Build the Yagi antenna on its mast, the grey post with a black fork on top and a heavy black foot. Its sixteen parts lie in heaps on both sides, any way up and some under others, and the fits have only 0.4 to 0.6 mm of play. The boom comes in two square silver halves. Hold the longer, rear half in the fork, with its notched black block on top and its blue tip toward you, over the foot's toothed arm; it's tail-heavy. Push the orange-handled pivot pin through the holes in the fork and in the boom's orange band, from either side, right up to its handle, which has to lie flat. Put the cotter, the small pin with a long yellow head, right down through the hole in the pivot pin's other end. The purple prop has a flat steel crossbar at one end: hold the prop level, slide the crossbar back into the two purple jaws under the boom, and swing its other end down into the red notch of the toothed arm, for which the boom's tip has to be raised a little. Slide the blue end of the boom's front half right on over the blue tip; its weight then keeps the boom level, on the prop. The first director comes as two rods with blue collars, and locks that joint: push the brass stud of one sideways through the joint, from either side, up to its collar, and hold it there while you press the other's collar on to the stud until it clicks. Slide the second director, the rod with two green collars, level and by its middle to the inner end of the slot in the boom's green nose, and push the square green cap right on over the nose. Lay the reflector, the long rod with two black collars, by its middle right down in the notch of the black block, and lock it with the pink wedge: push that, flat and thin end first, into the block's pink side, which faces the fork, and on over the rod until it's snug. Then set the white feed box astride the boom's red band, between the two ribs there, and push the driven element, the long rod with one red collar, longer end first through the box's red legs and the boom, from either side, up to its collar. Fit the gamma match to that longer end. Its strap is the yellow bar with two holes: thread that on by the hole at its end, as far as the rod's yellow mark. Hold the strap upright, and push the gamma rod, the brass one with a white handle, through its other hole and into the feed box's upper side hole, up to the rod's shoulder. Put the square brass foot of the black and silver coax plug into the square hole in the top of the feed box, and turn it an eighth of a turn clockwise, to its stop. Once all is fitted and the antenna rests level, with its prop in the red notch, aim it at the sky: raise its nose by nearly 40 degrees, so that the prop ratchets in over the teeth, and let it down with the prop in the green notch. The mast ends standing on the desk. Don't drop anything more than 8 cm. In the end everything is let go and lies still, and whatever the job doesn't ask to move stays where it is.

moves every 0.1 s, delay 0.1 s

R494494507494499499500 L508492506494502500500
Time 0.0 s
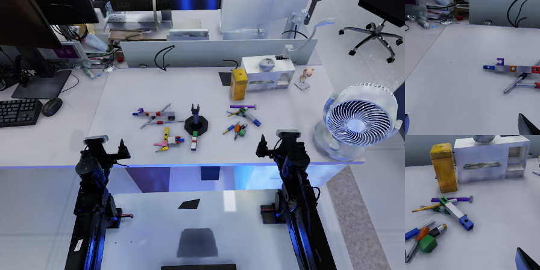C556 R560672371494524597600509504088 L407675366490524597599495511088

R489487513489498498500 L517483512488504501500
R483473522486498498495 L524466521484505502495
R481467526483498498495 L527461525481504502495
R478470529479498497494 L529465526478505502495
R478474529476498496500 L530470524476505502500
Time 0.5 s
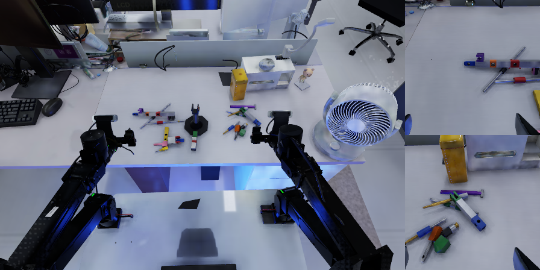C556 R552663380491547588600506507083 L417664374498548588600499502083

R478478527476497496500 L529472521476505502500
R479479524476497496500 L528474518476505502500
R479481521477497496500 L526476516477505503500
R479482518477497496500 L526478514477505502500
R481484515478497497500 L523480512478505502500
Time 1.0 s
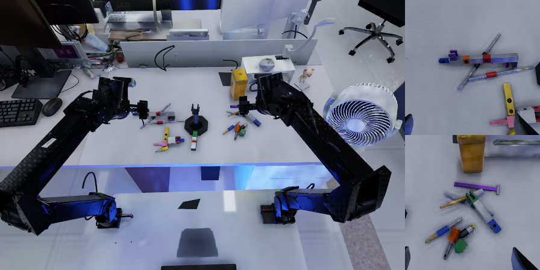C556 R540651395492578563599501512081 L433649388504578562600501491081

R482485513479497497500 L522481510480505502500
R490492505486498498500 L512490502487503501500
R497499497493500499500 L503498496493501501500
R501501494 L498500495
R500499498 L499499498
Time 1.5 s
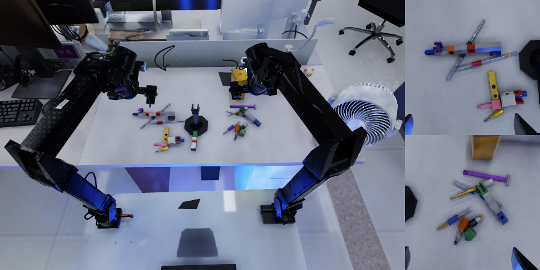C556 R535647399494588547599500514081 L438644391505588547599501487081

R500499498
R500499498
hold
hold
hold
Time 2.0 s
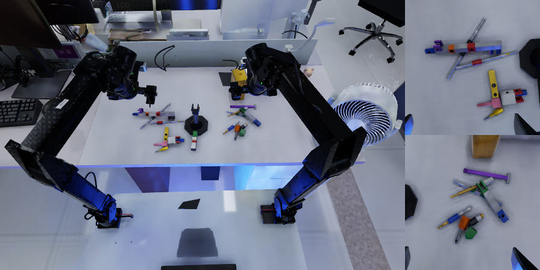C556 R535648398494588547599500514081 L438644391505588546599501487081

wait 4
R496514497500503494480
R493528494500507489480
R489545491500511483462
R489553492500515480471
R488557490501517478460
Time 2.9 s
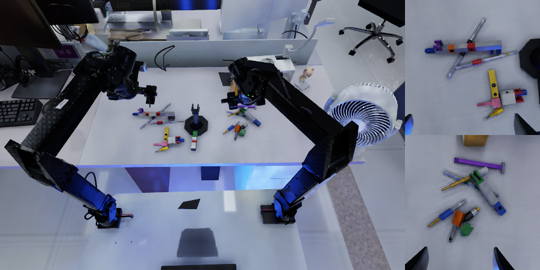C556 R531662394515588546598481504038 L438644391505588546599501487081

R490555490502517478474
R490553489503517478486
R492552487503516477500
R494542488503514480500
R497532491504512483500
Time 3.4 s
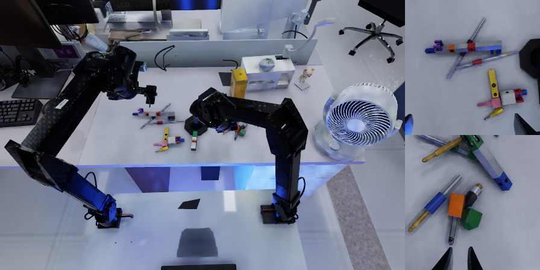C556 R524687388553575540584449483013 L438644391505588546599501487081

R501515496503507490500
R504505497502503494500
R505497500501501497500
R504498500
R504499500
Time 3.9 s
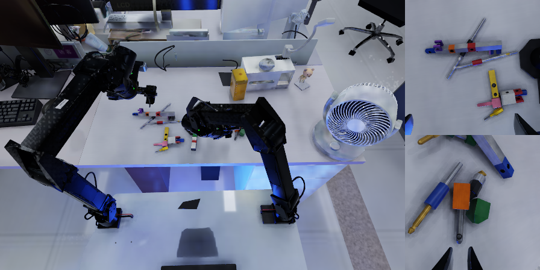C556 R523691387560570539580445476013 L438644391505588546599501487081

R505500499
R504500499
R503500499
hold
hold
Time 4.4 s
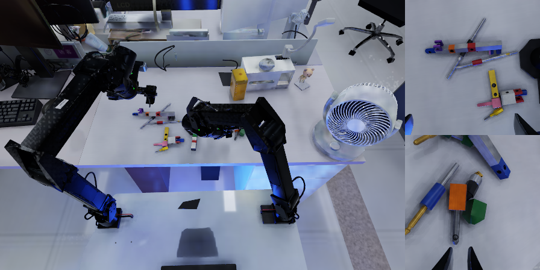C556 R524691387562569539579443476013 L438644391505588546599501487081

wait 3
R505512503505499499500
R511523506509499498500
R513525510509499500500
R512521514507500501500
R510515514504499501500
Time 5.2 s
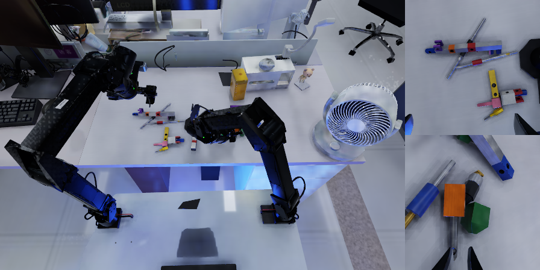C556 R530699389563564544577443472013 L438644391505588546599501487081

R509511511
R503506507501499501487
R499502504501499501487
R498500502
R498500501
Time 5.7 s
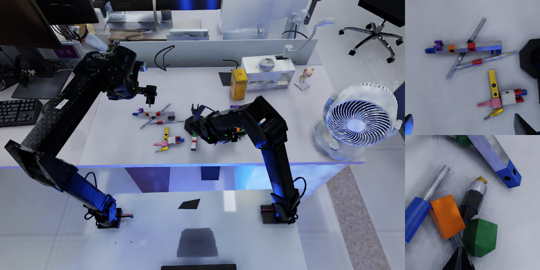C556 R533702392563563545578444471000 L438644391505588546599501487081

R498499501
R498499501
R498487501
R499474501
R499465500
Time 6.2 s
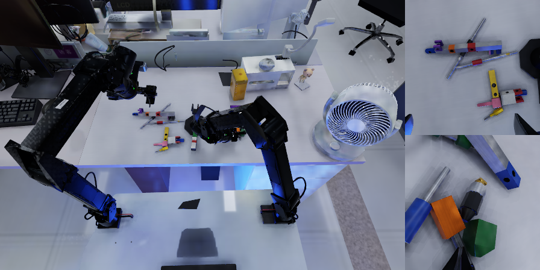C556 R532699392562563546578444471000 L438644391505588546599501487081

R500465499
R501479498
R501491499
hold
hold
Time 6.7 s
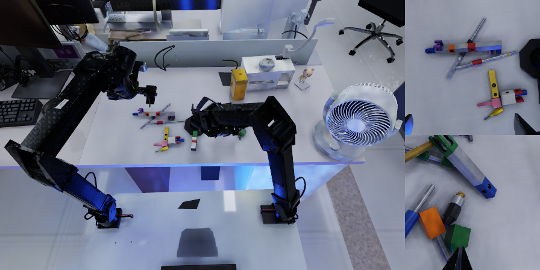C556 R532690392562563546578444472000 L438644391505588546599501487081

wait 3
R502499502497505506514
R504500504493509513507
R507502506490514520508
R508503506488515523500
R506504505486515525510
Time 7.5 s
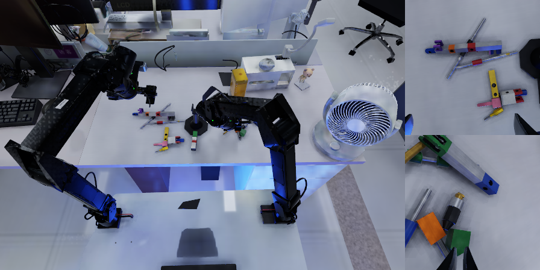C556 R535690395554579530583457464009 L438644391505588546599501487081

R505504504486515525507
R504504504486515526511
R503505504486515526508
R502504504486515526505
R502502505486515526500
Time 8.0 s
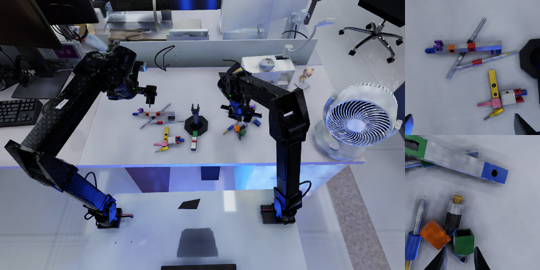C556 R539691399524597502583481448022 L438644391505588546599501487081

R502501505487515526500
R501501504487515526500
R500501503489513523500
R498501503491510520500
R496500501494505513500
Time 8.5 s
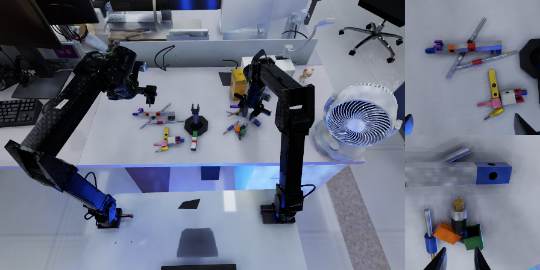C556 R542691402488598483572497431022 L438644391505588546599501487081

R494500499497502507500
R494500498498500504500
R495501499
R496501499
R496501500
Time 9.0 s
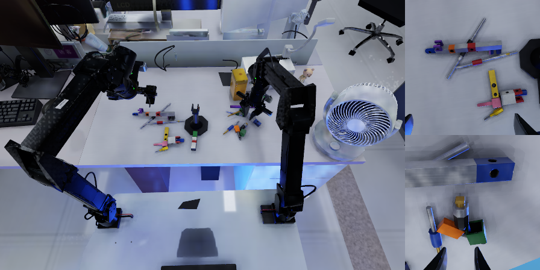C556 R541691402484597481571498430022 L438644391505588546599501487081

R497501500
hold
hold
hold
hold
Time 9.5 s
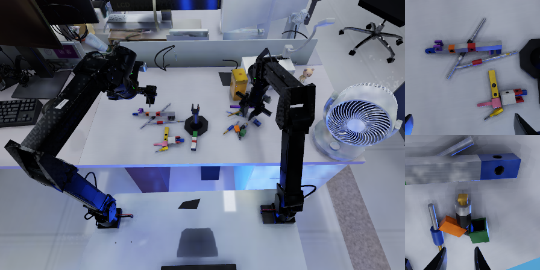C556 R541691402482596480571499430022 L438644391505588546599501487081

R499512499
R496525497501500501500
R495531497
R493528499
R494521500
R496518499
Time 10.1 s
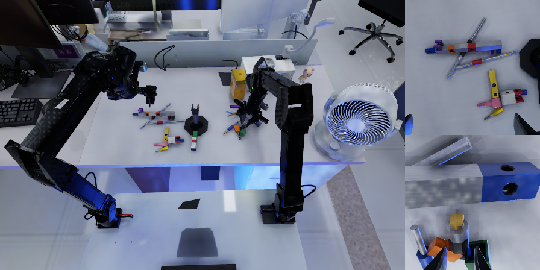C556 R539703399481596480572500431022 L438644391505588546599501487081

R497510500501500500477
R498505501500500500477
R499501501500500500484
R499501501500500500484
R499501501501500500484
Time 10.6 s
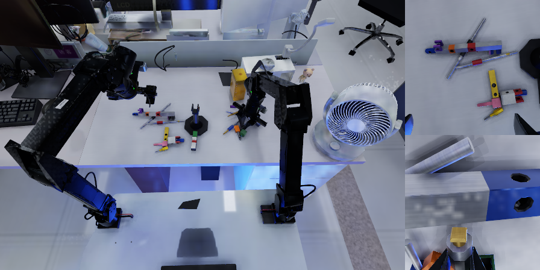C556 R539705399481596480572500431016 L438644391505588546599501487081

R499489501
R499476500
R500466500
R500462499
R500476497
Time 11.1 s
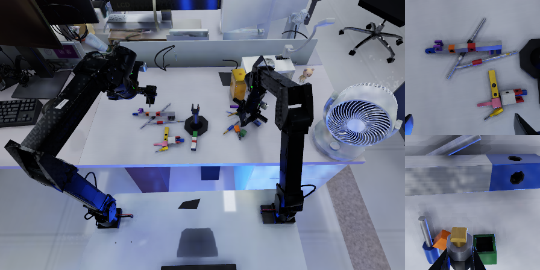C556 R538696400481596481572501431017 L438644391505588546599501487081

R501488496
R500496498
R500496499
R500496500
R500496500
R500497500
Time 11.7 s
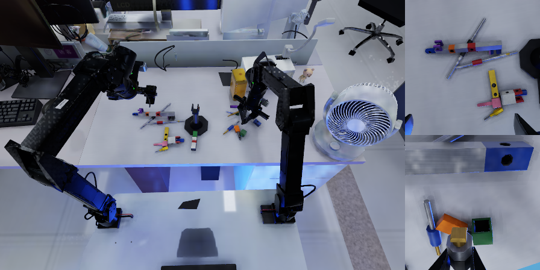C556 R538693399481596481572500431017 L438644391505588546599501487081

R500498500
hold
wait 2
R510503487500509500490
R519507474500517500490
R528511466500523499490
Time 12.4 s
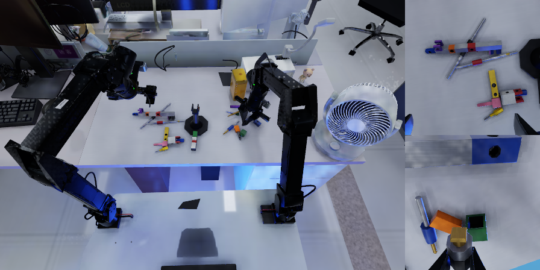C556 R541694393480596481566499425016 L438644391505588546599501487081

R530514466501526499490
R520519478501519500490
R510523491502511500490
R502523500502504500490
R501518502
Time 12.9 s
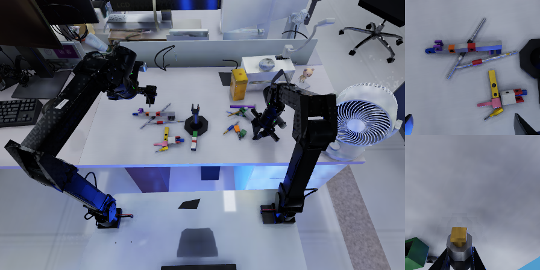C556 R550701383477596488545499411017 L438644391505588546599501487081

R500511503
R500508500
R501504500
R501504500
R501504499
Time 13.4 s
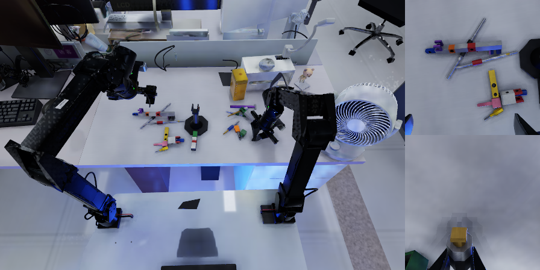C556 R550703384477597489544501410017 L438644391505588546599501487081

R501504500
R500503500
hold
hold
hold
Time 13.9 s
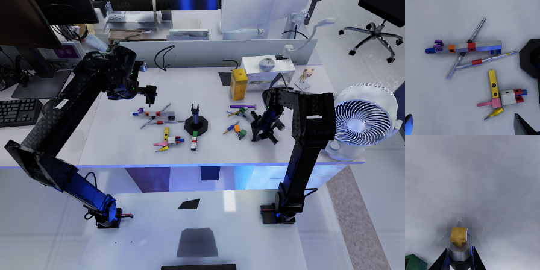C556 R550704384477597489544500410017 L438644391505588546599501487081

hold
R500500499500500500516
R500500499500500500516
R500499500500500500514
hold
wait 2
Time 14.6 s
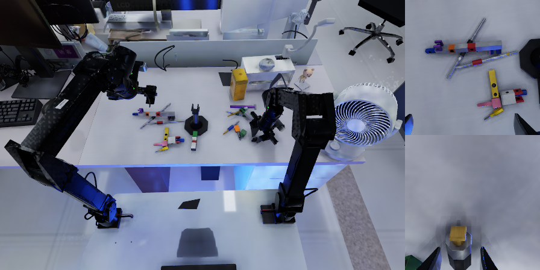C556 R550704384477597488544500410031 L438644391505588546599501487081

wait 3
R502488501
R503476501
R494466514504493503500
R484463526506486506500
R472466537510479509500
R465472538510475510500
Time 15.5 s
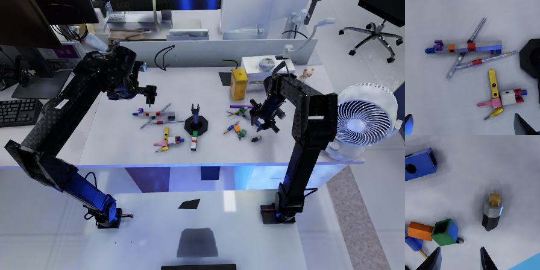C556 R545689394472596493555510417031 L438644391505588546599501487081

R459475537512472511500
R457475536513472511500
R454473533515471511500
R452473530516470511500
R449472524517469512505
